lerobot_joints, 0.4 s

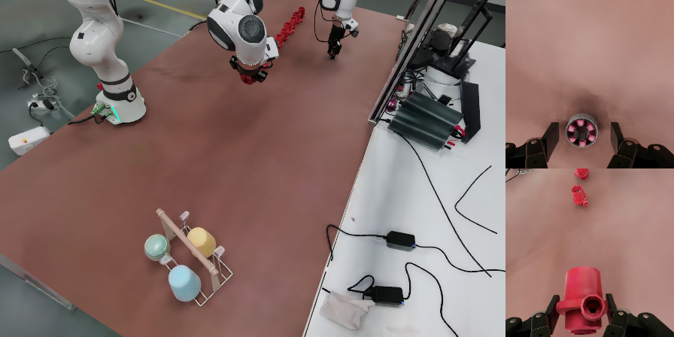R joints 23 6 -14 -123 40 112 -102, 466 -301 234, -25 56 -79, 97 9 -24, 57. L joints -17 42 6 -101 -8 142 -37, 650 413 21, 0 -1 -100, 53 -85 1, 58. Camera 853 -1126 859, -22 56 -80, 89 44 6
{"right_j1.pos": 23.0, "right_j2.pos": 5.7, "right_j3.pos": -13.5, "right_j4.pos": -123.3, "right_j5.pos": 39.9, "right_j6.pos": 111.9, "right_j7.pos": -101.9, "right_grip.pos": 67, "left_j1.pos": -17.5, "left_j2.pos": 41.9, "left_j3.pos": 6.0, "left_j4.pos": -100.8, "left_j5.pos": -8.2, "left_j6.pos": 141.9, "left_j7.pos": -37.0, "left_grip.pos": 68}

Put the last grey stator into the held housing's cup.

{"right_j1.pos": 21.6, "right_j2.pos": 12.1, "right_j3.pos": -10.8, "right_j4.pos": -118.7, "right_j5.pos": 54.2, "right_j6.pos": 106.0, "right_j7.pos": -108.3, "right_grip.pos": 20, "left_j1.pos": -17.5, "left_j2.pos": 41.4, "left_j3.pos": 6.1, "left_j4.pos": -101.4, "left_j5.pos": -8.1, "left_j6.pos": 141.7, "left_j7.pos": -37.1, "left_grip.pos": 68}
